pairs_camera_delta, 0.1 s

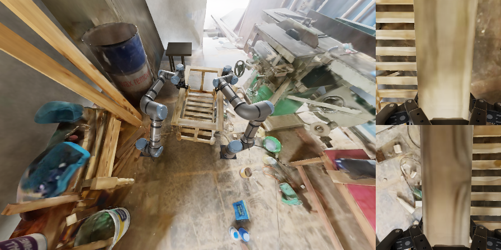R 380 -370 1247, 3 52 85, -99 -12 10, 71. L -61 -420 1287, 5 44 90, -99 -12 11, 75. Camera 1390, -1 -49 -87

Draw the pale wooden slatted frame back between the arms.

R: position x=+0 y=+0 z=+0 grip=-5 | L: position x=+0 y=+0 z=-1 grip=-5
